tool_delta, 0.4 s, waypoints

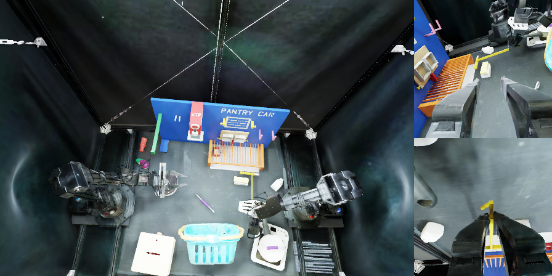R 273 1185 239, 6 94 32, -99 2 14, 4. L -55 1061 313, 100 5 0, -1 27 -96, 25. Camera 1244, 4 89 45, 100 -5 0

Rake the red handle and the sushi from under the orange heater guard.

R437541463499497501496 L500500500500500500501
